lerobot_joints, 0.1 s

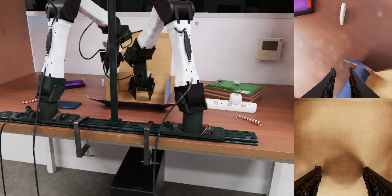R joints 43 109 61 -24 15 38, 318 -17 17, 41 2 -91, 4 -100 0, 60. L joints -22 106 81 -50 -23 -49, 398 165 111, 37 28 -89, 53 -85 -5, 19. Camera -749 -257 367, 93 19 -31, 20 -98 1
{"right_j1.pos": 42.9, "right_j2.pos": 109.0, "right_j3.pos": 61.4, "right_j4.pos": -23.8, "right_j5.pos": 15.4, "right_j6.pos": 37.9, "right_grip.pos": 68, "left_j1.pos": -22.1, "left_j2.pos": 106.4, "left_j3.pos": 81.0, "left_j4.pos": -49.5, "left_j5.pos": -23.2, "left_j6.pos": -49.4, "left_grip.pos": 21}

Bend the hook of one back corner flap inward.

{"right_j1.pos": 42.6, "right_j2.pos": 109.7, "right_j3.pos": 61.2, "right_j4.pos": -24.3, "right_j5.pos": 15.7, "right_j6.pos": 37.8, "right_grip.pos": 68, "left_j1.pos": -22.1, "left_j2.pos": 104.2, "left_j3.pos": 81.2, "left_j4.pos": -49.7, "left_j5.pos": -23.3, "left_j6.pos": -49.3, "left_grip.pos": 23}
